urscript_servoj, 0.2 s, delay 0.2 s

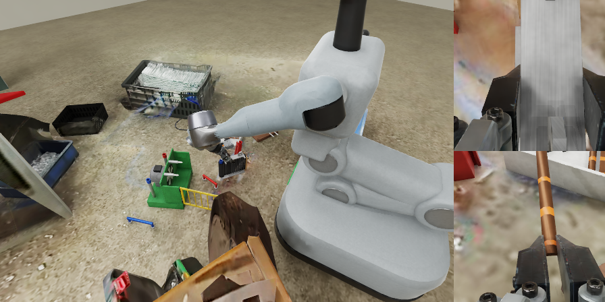R joints -72 27 -21 80 47 20 -9, 332 -326 94, 63 44 -64, 57 -82 -1, 8. L joints -2 -75 88 -55 -28 -17 50, 372 -29 108, -37 -44 -82, -77 64 0, 29. Camera -36 773 1090, 34 -62 -71, -88 -48 0
servoj([-1.2540, 0.4713, -0.3603, 1.3946, 0.8144, 0.3553, -0.1511]) # right
rq_move(234) # right
servoj([-0.0410, -1.3022, 1.5439, -0.9665, -0.4866, -0.2930, 0.8789]) # left
rq_move(182) # left

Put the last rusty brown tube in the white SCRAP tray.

servoj([-1.2191, 0.4851, -0.3459, 1.4047, 0.8379, 0.2914, -0.1339]) # right
rq_move(255) # right
rq_move(255) # left
